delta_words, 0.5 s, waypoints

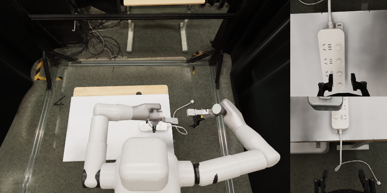R 317 1196 330, -50 87 -1, -2 0 100, 69. L 65 1255 301, 1 100 -1, 3 -1 -100, 41. Camera 1368, 0 92 39, 100 0 0

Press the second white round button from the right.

R right 0 tipaway 0 open 1 L left 50 up 59 away 3 tipaway 1 open 29
